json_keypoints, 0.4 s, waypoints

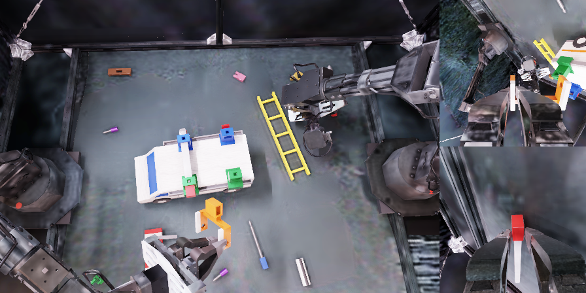R 196 -302 22, 13 -68 -72, 6 73 -68, 12. L -163 24 255, 37 -80 -48, 52 60 -60, 5. Camera -188 29 822, 34 -2 -94, -3 -100 1
{"right": {"points": [181.2, -219.9, 107.9, 195.5, -313.9, 32.8, 197.4, -290.2, 10.6]}, "left": {"points": [-207.0, 119.3, 312.1, -156.2, 31.4, 246.9, -169.4, 16.0, 262.3]}}

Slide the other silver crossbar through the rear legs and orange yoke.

{"right": {"points": [180.9, -218.5, 108.7, 194.8, -317.2, 37.7, 197.4, -282.3, 5.6]}, "left": {"points": [-206.8, 119.4, 312.1, -157.4, 29.9, 248.5, -167.8, 17.8, 260.6]}}
